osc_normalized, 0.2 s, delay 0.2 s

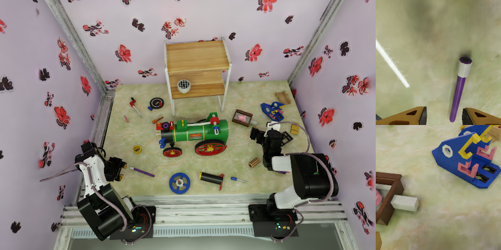R 375 -340 71, 88 -22 -43, -25 -97 -1, 93. L 177 358 73, 19 -25 -95, 92 -30 26, 29. Camera -129 44 961, 53 1 -85, -1 -100 -2

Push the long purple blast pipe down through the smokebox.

[0.000, 0.000, 0.000, 0.000, 0.000, 0.000, -1.00, 0.002, -0.001, 0.005, 0.001, -0.004, 0.004, 0.40]
